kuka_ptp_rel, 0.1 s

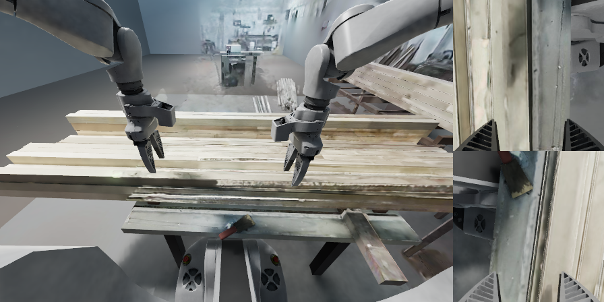R joints 54 -42 -142 -122 56 -44 48, 172 -191 983, 0 1 -100, 100 9 0, 61. L joints -61 46 152 -114 -48 34 -57, 205 264 1009, 1 0 -100, -100 5 -1, 66. Base. Camera -229 25 1377, 81 0 -59, 0 -100 0

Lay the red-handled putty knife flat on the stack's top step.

R: PTP_REL {A1 -0.30, A2 0.75, A3 0.82, A4 -0.22, A5 0.78, A6 -0.51, A7 -0.46}
R: GRIP(61.6)
L: PTP_REL {A1 -0.49, A2 0.17, A3 0.13, A4 -0.41, A5 -0.01, A6 0.16, A7 -0.12}
L: GRIP(68.5)
